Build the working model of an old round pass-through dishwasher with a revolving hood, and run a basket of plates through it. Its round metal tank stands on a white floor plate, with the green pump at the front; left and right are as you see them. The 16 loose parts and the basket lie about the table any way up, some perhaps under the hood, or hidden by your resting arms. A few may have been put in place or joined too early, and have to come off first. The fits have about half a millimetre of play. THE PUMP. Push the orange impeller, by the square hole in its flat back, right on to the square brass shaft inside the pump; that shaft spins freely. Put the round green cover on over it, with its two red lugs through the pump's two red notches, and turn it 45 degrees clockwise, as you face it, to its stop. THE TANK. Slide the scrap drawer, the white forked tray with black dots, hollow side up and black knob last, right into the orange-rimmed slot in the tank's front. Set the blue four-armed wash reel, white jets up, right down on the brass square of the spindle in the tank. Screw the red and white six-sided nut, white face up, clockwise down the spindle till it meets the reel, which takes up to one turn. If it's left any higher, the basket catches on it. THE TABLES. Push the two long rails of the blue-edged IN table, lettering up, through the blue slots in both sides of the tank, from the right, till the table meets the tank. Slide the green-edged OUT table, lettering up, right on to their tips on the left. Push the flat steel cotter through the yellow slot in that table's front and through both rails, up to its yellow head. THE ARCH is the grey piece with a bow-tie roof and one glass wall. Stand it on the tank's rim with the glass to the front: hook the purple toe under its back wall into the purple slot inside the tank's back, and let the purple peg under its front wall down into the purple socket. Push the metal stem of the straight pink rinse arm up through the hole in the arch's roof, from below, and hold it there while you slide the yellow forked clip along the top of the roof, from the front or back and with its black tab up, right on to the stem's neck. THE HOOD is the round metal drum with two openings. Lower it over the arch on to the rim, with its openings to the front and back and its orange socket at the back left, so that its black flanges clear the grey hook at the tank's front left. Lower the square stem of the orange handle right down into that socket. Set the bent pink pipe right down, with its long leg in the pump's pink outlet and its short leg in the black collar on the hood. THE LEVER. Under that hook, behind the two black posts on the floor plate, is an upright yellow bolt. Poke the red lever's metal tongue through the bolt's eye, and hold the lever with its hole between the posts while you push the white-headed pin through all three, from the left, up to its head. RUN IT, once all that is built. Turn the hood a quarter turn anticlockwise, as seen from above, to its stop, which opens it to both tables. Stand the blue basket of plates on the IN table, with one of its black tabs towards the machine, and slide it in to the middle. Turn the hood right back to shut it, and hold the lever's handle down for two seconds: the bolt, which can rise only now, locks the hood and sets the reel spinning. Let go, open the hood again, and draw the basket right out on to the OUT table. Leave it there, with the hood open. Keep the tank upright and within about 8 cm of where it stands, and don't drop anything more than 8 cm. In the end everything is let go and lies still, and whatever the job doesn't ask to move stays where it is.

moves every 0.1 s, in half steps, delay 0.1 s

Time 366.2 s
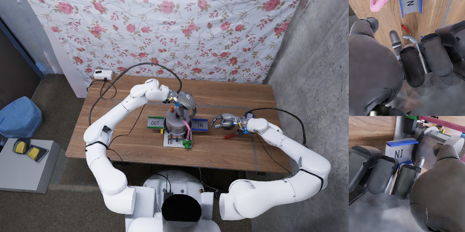C559 R567761393423554465498443418022e635678301 L526735391497600497588504548022e421708348

R540542498521482477500 L502490502
R538544498521482477500 L502490502
R540544496521482479500 L502490500
R540542496521482479500 L502490500
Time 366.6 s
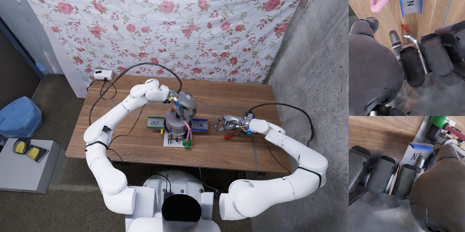C559 R575769392439572466501458409022e634678304 L526735391497600497588504548022e421708348

R540544496521482477500 L502490502
R538542498521480477500 L502490502
R538542496521480477500 L502490502
R538542496521482477500e502514500 L502490502
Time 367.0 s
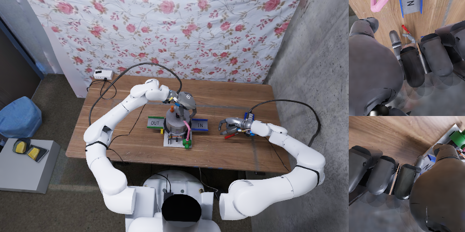C559 R583778391458586471509472404022e633679306 L526735391497600497588504548023e421708348

R538542496521482479500e502514498 L502490502
R536540498521482479500 L502490502
R538540498521482479500 L502490500
R534538498519482479500 L502492500
